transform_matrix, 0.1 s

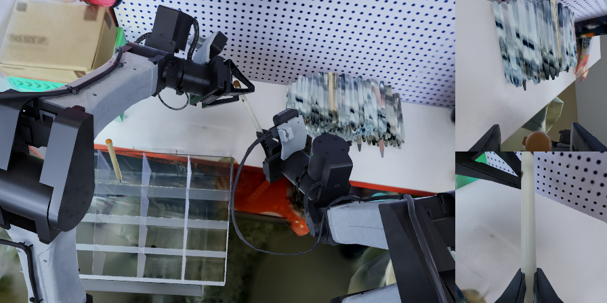R 356 -101 85, 79 52 -32, 54 -84 0, 8. L 429 -53 135, 13 -84 -52, -19 -54 82, 49. Camera -2 1 701, 46 -4 -89, -1 -100 4
right matrix: 0.268 0.544 0.795 0.356 0.170 -0.839 0.517 -0.101 0.948 -0.003 -0.317 0.085; gripper: 0.008
left matrix: 0.972 -0.194 0.132 0.429 0.008 -0.536 -0.844 -0.053 0.235 0.822 -0.519 0.135; gripper: 0.049

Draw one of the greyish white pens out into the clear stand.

right gripper: 0.000
left matrix: 0.971 -0.198 0.136 0.430 0.009 -0.536 -0.844 -0.053 0.240 0.821 -0.519 0.137; gripper: 0.050
